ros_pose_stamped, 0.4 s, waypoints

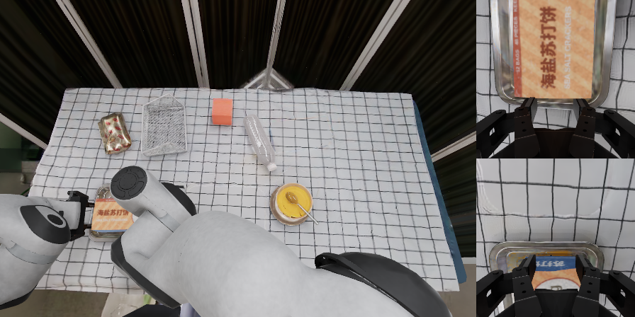R 369 200 67, -2 6 -100, -100 -3 1, 50. L 356 419 65, 16 -10 -98, -99 -4 -16, 46. Camera 246 -22 855, 37 0 -93, 3 -100 1
right_pose: {position: {x: 0.3687, y: 0.1997, z: 0.0665}, orientation: {x: -0.716, y: 0.697, z: 0.028, w: 0.018}}
right_gripper: {position: 0.0501}
left_pose: {position: {x: 0.3563, y: 0.4188, z: 0.0647}, orientation: {x: -0.717, y: 0.691, z: -0.091, w: 0.021}}
left_gripper: {position: 0.0463}

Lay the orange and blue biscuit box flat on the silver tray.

right_pose: {position: {x: 0.3782, y: 0.2119, z: 0.0461}, orientation: {x: -0.711, y: 0.701, z: 0.036, w: 0.035}}
right_gripper: {position: 0.0498}
left_pose: {position: {x: 0.3713, y: 0.4193, z: 0.0495}, orientation: {x: -0.707, y: 0.700, z: -0.098, w: 0.022}}
left_gripper: {position: 0.0458}
